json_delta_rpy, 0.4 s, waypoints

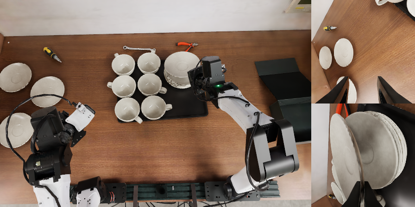R 450 -118 123, 63 29 -72, -65 -30 -69, 5. L 237 310 240, 64 17 -75, -49 -66 -57, 36. Camera 31 24 920, 35 1 -94, -2 -100 -1

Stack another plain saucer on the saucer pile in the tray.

{"right": {"position": {"x": 2.5, "y": 0.1, "z": -14.9}, "rotation": {"roll": -0.7, "pitch": 0.9, "yaw": -0.5}, "grip": 0.00}, "left": {"position": {"x": -0.1, "y": 0.4, "z": 0.5}, "rotation": {"roll": 0.5, "pitch": -0.2, "yaw": 0.0}}}
